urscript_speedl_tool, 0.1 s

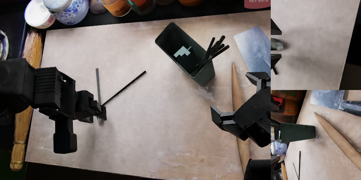R -25 561 140, -48 64 59, -77 1 -64, 81. L -397 693 145, 2 99 -11, -99 0 -13, 36. Camera 735, -36 89 27, 93 37 0

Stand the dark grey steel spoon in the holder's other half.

speedl(in_tool([0.000, 0.000, 0.000, 0.00, 0.00, 0.00]), a=5) # right
rq_move(59) # right
speedl(in_tool([-0.004, -0.001, 0.017, 0.00, 0.00, 0.00]), a=5) # left
rq_move(167) # left
